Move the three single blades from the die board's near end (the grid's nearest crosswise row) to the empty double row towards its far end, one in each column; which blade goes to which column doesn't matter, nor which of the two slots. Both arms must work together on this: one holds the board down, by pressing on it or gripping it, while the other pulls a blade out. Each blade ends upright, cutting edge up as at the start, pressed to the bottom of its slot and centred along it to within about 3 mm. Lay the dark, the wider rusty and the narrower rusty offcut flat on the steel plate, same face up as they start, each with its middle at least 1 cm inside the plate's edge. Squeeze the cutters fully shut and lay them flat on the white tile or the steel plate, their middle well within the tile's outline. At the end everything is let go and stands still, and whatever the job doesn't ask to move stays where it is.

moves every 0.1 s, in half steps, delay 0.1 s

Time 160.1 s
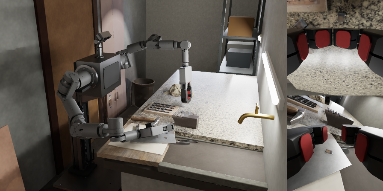C521 R534692610560525576578460452044e414674565 L580701724507598480546515588000e513596780

R488434527498496494540
R487454530497496492532
R488482526500496494528
R489494523500496494510
R490492525498496494500
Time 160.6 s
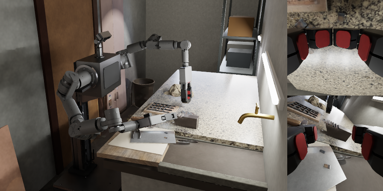C521 R531680616558523578577455455106e412674564 L580701724507598480546515588000e513596780

R488492526498496494500
R490490525500496494500
R490492525500496494500
R490490525498498494500
R490490525498498494500
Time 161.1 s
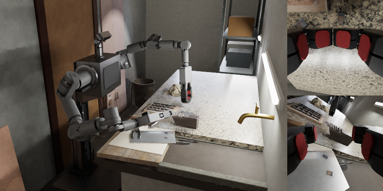C521 R528678623557521579576450459106e410677565 L580701724507598480546515588000e513596780

R490492525500496494500
R490492525500496494500
R490492525498496494500
R488490526498496494500
R488492526498496494500
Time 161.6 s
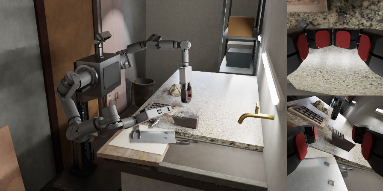C521 R526676629555519581575445462106e408680567 L580701724507598480546515588000e513596780

R490492525500496494500
R491490522500496494500
R490490525498496494500
R488490526498496494500
R488492526501496496500
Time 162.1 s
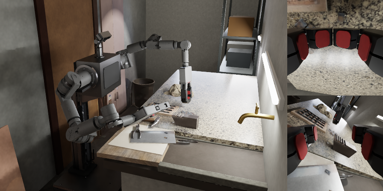C521 R523674636553517583573441465106e407682568 L580701724507598480546515588000e513596780

R490492525501496496500
R490490525498496494500
R490490525497496492500
R490492525498496494500
R490492525500496494500
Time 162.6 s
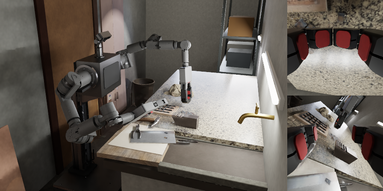C521 R520671642551515584571437469106e406684569 L580701724507598480546515588000e513596780

R490492525500498494500
R488494526498498494500
R490492525498496494500
R490492525498496494500
R490494525500496494500
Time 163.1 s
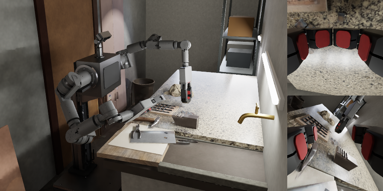C521 R517668649549513586568432472106e405686571 L580701724507598480546515588000e513596780

R490494525500496494500
R488492526498496494500
R488492526498496494500
R490494527498498494500
R490496527498498494500
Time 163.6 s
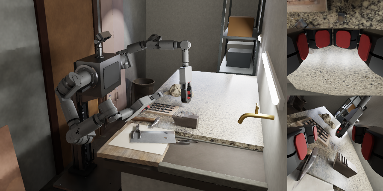C521 R514667655547512587565428474106e405687573 L580701724507598480546515588000e513596780

R490496527500498494500
R490498527499498492500
R490498527497496492500
R490496525498496494500
R490496527498498494500
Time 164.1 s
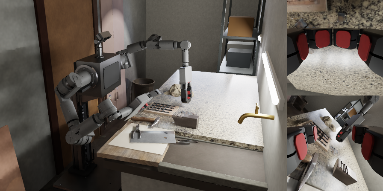C521 R511666663546510588561424477106e404690575 L580701724507598480546515588000e513596780

R490496527498498494500
R492500526500498494500
R492500526499498492500
R490502527497498492500
R490500527497498492500
